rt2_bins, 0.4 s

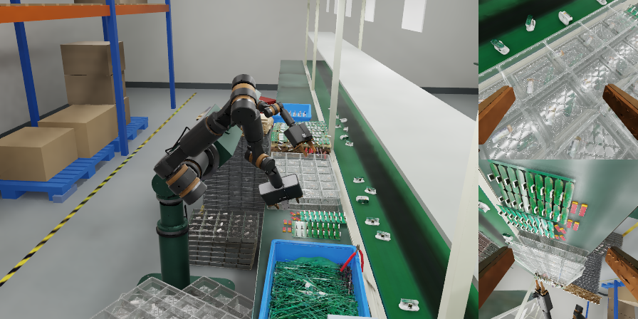R 498 -150 157, 24 59 -77, -94 -5 -34, 72. L 596 425 172, 58 -39 -72, -56 -83 0, 72. Base. Camera 503 -1617 865, -12 93 -34, 99 13 0

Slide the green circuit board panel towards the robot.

0 130 129 123 121 133 127 145 128 128 128 128 128 128 0 128 128 128
